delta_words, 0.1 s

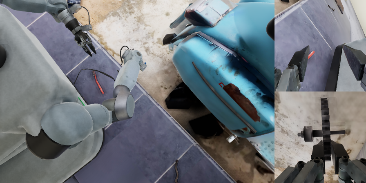R -52 1330 503, -11 91 40, -63 25 -74, 11. L -233 1072 422, 56 36 -75, -23 -80 -56, 54. Camera 1415, 0 98 20, 100 0 0

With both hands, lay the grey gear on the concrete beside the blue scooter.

R left 2 down 7 tipaway 0 close 11 L near 1 tipaway 0 open 1
